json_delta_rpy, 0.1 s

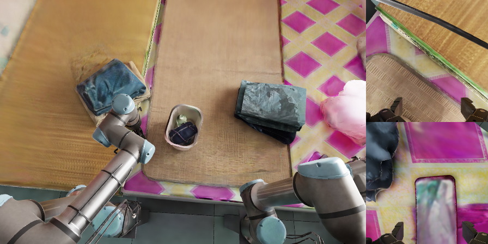R 294 -749 53, 8 -8 -99, -63 77 -11, 87. L 406 265 178, 0 0 -100, 81 58 0, 87. Camera 70 29 1253, 34 2 -94, 6 -100 0

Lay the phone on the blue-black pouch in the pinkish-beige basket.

{"right": {"position": {"x": -1.2, "y": 0.4, "z": -3.6}, "rotation": {"roll": -0.3, "pitch": -0.1, "yaw": -0.2}}}
